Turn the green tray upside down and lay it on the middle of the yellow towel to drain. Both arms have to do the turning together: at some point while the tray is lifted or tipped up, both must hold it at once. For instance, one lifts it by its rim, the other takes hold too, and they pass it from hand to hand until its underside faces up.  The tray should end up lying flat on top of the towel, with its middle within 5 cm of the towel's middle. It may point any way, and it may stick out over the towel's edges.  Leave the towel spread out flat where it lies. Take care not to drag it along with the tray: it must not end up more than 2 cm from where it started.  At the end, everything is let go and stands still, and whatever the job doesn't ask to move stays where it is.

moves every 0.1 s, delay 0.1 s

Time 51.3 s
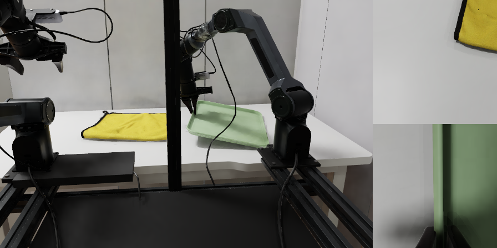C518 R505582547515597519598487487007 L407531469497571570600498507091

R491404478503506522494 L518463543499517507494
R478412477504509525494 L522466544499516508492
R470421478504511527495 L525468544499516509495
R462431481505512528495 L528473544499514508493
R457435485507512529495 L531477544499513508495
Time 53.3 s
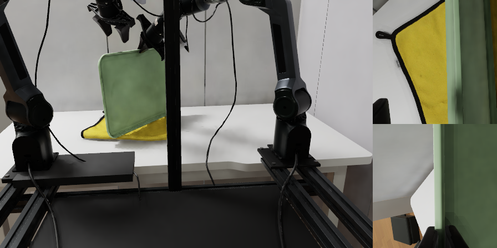C518 R459533544443559558551580469005 L445518517507581558583527452062

R498468497504500507495 L503497502
R498470497503500506495 L503498501
R498474498503500505495 L502499501
R499483500502500503495
R501494500
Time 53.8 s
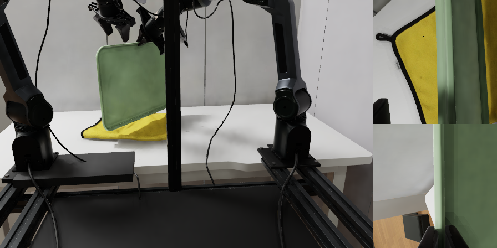C518 R458525543440554559547584472005 L445517518507581558583527452062

hold
R501503500
R501503500
R501503500
R501502500
R501502500
R501502500
R501502500
R501502500
hold
L501509506500500500491
L501518512500499500491
L501531518499499500486
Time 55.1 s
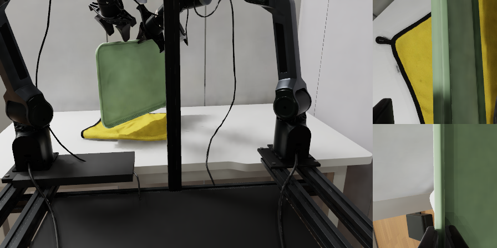C518 R458524543440554559546584471005 L447518519509580559583527451054

L500540521499499501490
L498537520499499501490
L498531517499499500494
L497520511
L497514506
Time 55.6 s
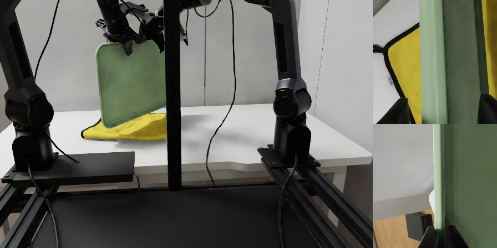C518 R458525543440554559547584471005 L448530527509581559583527450040

L496509501499498500461
L496506500499498500461
L495505499499498501476
L496505498499499501492
L497505498499500501492
